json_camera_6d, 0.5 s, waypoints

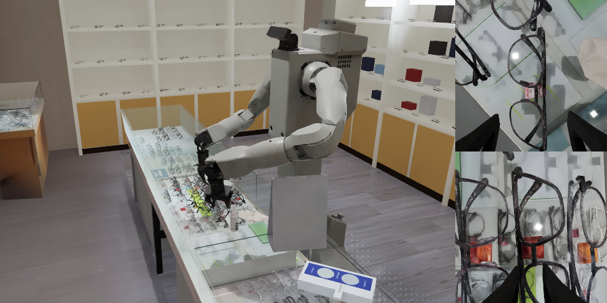R -105 150 2061, 14 99 -7, -95 12 -29, 21. L -28 230 1742, 13 79 60, 94 8 -32, 61. Camera 877, 0 -94 -34
{"right": {"position": [-0.105, 0.150, 2.061], "rotation": [0.277, -0.103, -0.955, -0.950, 0.118, -0.288], "gripper": 0.021}, "left": {"position": [-0.028, 0.230, 1.742], "rotation": [0.303, -0.606, 0.736, 0.944, 0.085, -0.319], "gripper": 0.061}}

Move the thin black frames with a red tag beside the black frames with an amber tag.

{"right": {"position": [-0.127, 0.132, 2.120], "rotation": [0.269, -0.089, -0.959, -0.953, 0.121, -0.279], "gripper": 0.021}, "left": {"position": [-0.028, 0.230, 1.742], "rotation": [0.303, -0.606, 0.735, 0.944, 0.085, -0.319], "gripper": 0.061}}
